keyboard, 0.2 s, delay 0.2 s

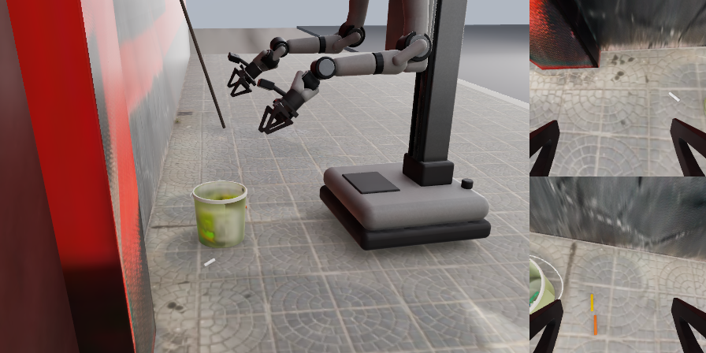R -127 365 1980, -75 66 -1, -19 -21 96, 89. L 2 375 1421, -69 67 -28, -19 21 96, 89. Base. Camera 876, 0 34 94, 100 0 0

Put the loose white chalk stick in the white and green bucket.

L> x1 B 9 3 0.5
